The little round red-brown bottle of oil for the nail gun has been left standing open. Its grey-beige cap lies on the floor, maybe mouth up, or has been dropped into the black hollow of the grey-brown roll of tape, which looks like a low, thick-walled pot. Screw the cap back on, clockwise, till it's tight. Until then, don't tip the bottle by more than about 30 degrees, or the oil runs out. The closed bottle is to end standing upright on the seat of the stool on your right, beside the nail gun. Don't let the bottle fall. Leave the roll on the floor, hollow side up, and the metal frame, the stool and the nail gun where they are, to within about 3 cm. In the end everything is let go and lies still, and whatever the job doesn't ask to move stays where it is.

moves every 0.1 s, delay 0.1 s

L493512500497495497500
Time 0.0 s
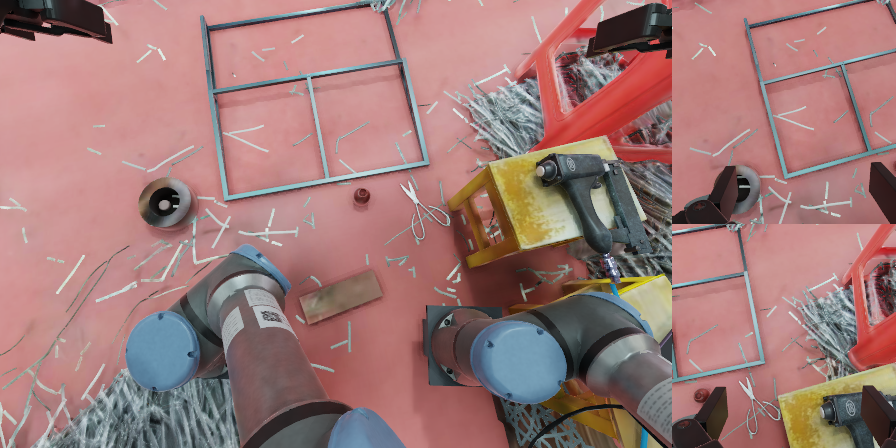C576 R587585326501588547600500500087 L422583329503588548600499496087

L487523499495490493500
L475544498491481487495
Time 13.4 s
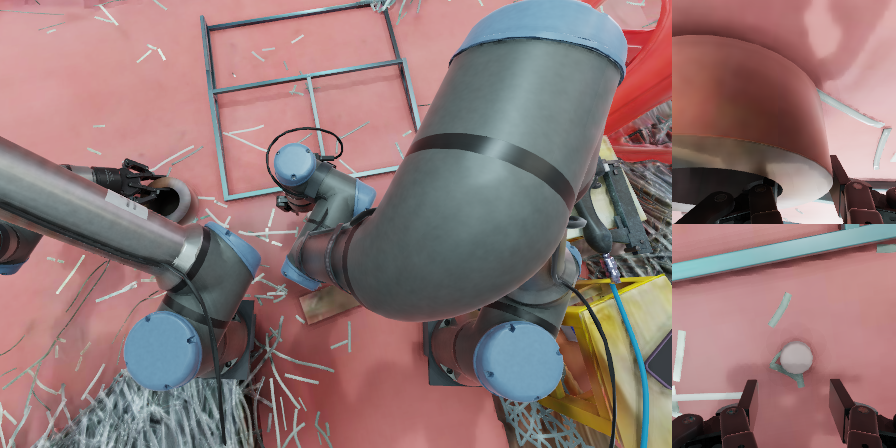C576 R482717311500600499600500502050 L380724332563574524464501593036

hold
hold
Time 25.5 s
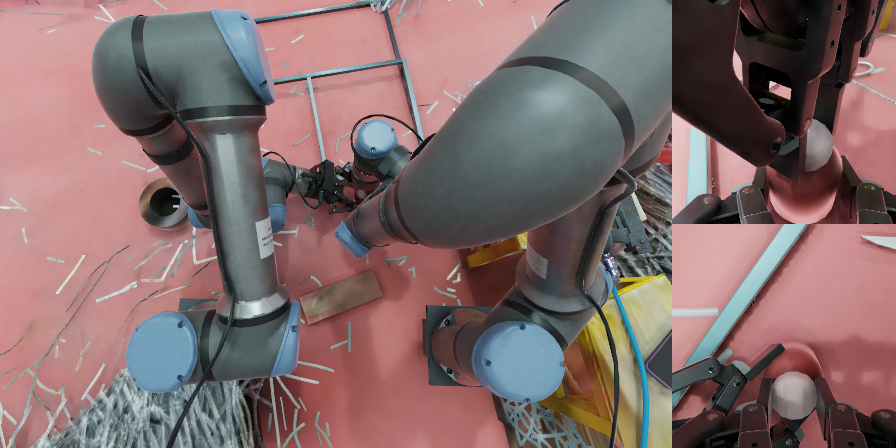C576 R519721326500600500573500432031 L520729326589546494493500400047

R500500500500524500490
R500500500500524500490
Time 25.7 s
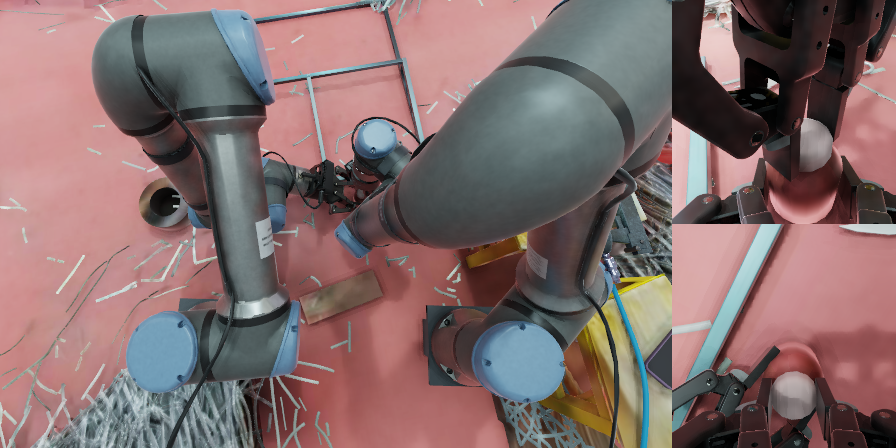C576 R519721326500600500562500421031 L520729326589546494493500400047

R500500500500524500490
R500500500500524500490
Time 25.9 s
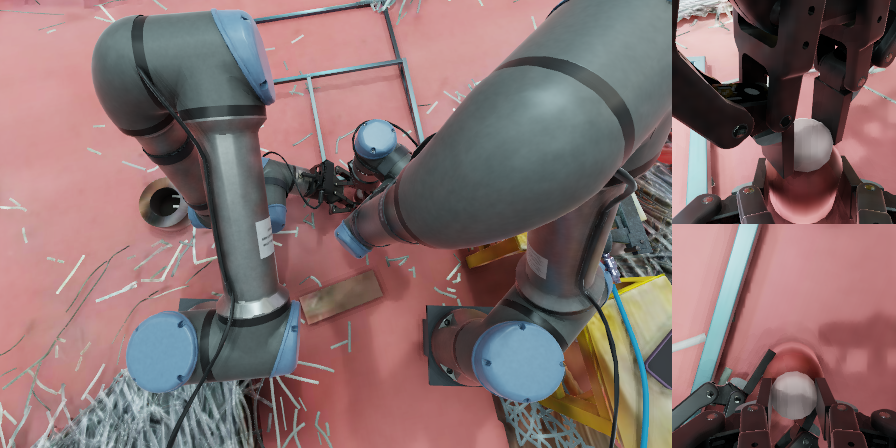C576 R519721326500600500549500413031 L520729326588546494493500400047

R500500500500525500490
R500499500500525500490
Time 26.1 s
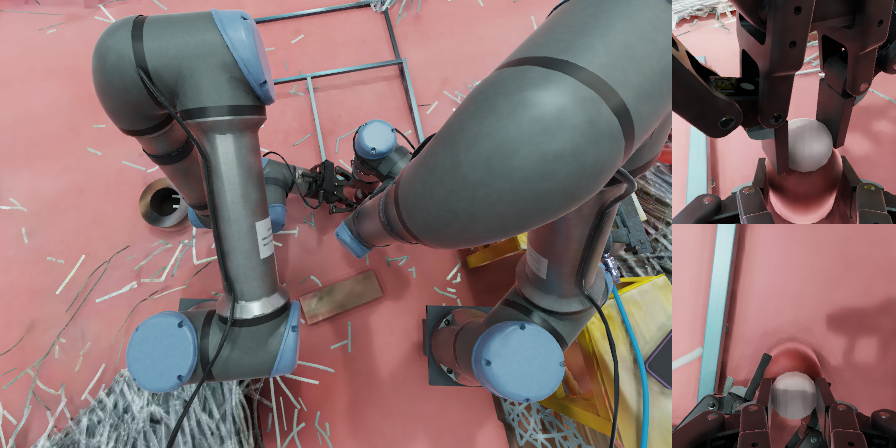C576 R519721326500600500535500406031 L520729326588546494493500400047

R500499500500525500490
R500500500500500500490
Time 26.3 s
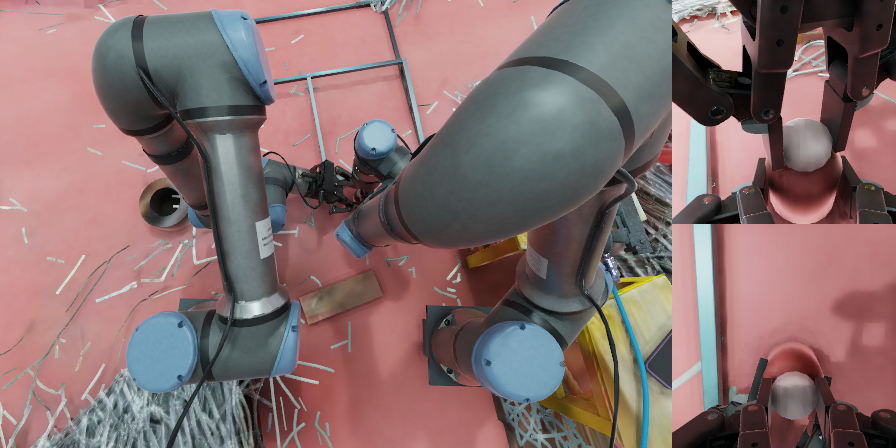C576 R519721326500600500519500402031 L520729326588546494493500400047

R500500500500500500490
hold
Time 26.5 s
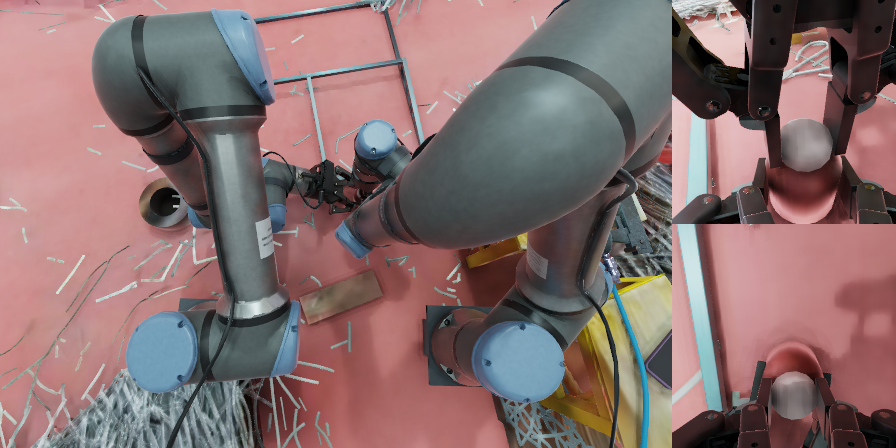C576 R519721326500600500517500402031 L520729326589546494493500400047

R500500500500507500490
hold
